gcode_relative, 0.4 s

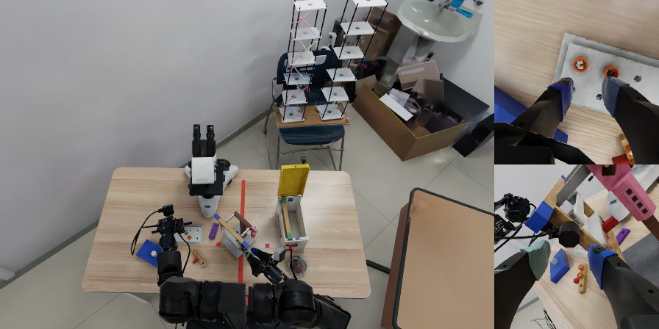R 216 -32 171, 67 74 -1, 53 -48 -70, 35. L 334 298 53, 26 7 -96, 28 -96 0, 26. Camera -104 -26 1325, 52 1 -85, 3 -100 1

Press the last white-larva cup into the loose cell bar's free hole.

T1 G91 G1 X0.0 Y0.0 Z0.0 A0.0 B0.0 C0.0 S35.7
T2 G91 G1 X6.8 Y7.7 Z-3.3 A-0.2 B-0.3 C-1.3 S26.5
